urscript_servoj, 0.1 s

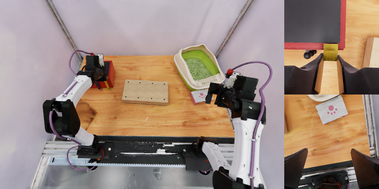R joints -14 49 67 -62 -2 -2, 210 -348 254, 69 -13 -71, -18 -98 0, 87. L joints -4 91 69 -22 -5 -4, 425 288 154, 71 4 -70, 4 -100 -1, 26. Camera -115 11 854, 50 2 -86, 2 -100 -2
servoj([-0.2375, 0.8627, 1.1621, -1.0853, -0.0361, -0.0398]) # right
rq_move(2) # right
servoj([-0.0667, 1.5844, 1.2033, -0.3866, -0.0868, -0.0673]) # left
rq_move(180) # left

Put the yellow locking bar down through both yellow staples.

rq_move(1) # right
servoj([-0.0640, 1.5981, 1.1817, -0.3658, -0.0838, -0.0608]) # left
rq_move(255) # left
